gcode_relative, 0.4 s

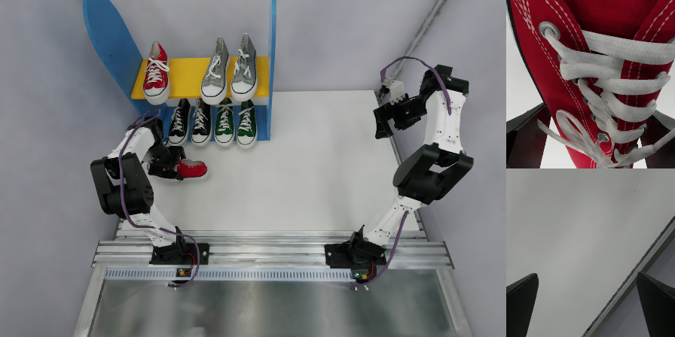R 398 -434 188, 39 23 -89, 50 -87 -1, 85. L 310 335 60, 0 0 -100, 100 -7 0, 73. Camera -110 24 859, 47 3 -88, 0 -100 -3

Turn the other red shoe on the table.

T1 G91 G1 X0.0 Y0.0 Z0.0 A0.0 B0.0 C0.0 S86.2
T2 G91 G1 X22.3 Y-56.6 Z-16.0 A0.1 B-1.4 C8.5 S32.3
